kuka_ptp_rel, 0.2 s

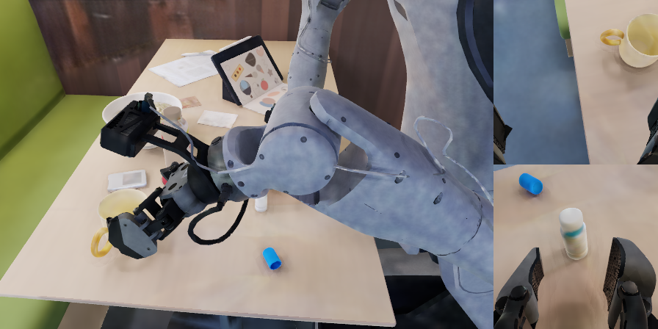R joints -25 -42 -39 -89 -35 -1 -44, 295 -64 51, 34 92 -22, 93 -36 -9, 54. L joints 88 -84 -93 -127 78 -8 -64, 462 236 240, 82 -14 -56, -18 -98 -1, 121. Camera 297 596 591, 5 -80 -60, -100 -6 0

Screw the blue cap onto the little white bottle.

R: PTP_REL {A1 0.94, A2 3.52, A3 0.95, A4 -8.43, A5 6.36, A6 2.83, A7 5.98}
R: GRIP(54.4)
